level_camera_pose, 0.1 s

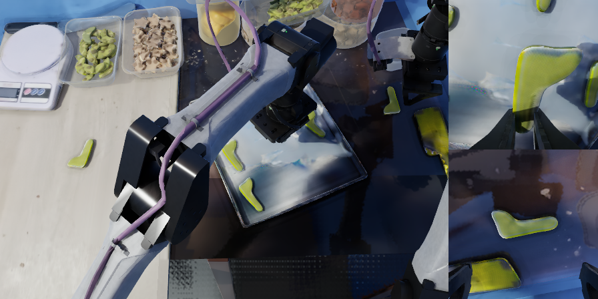R 338 636 475, 0 100 -1, 19 1 98, 83. L 78 638 366, 6 100 5, 78 -8 62, 13. Camera 688, -4 88 46, 100 5 0
R584659369500600499519501598083 L520659341506600505578492562013

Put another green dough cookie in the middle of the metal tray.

R584659369500600499519501598084 L519661341503600503578495563000
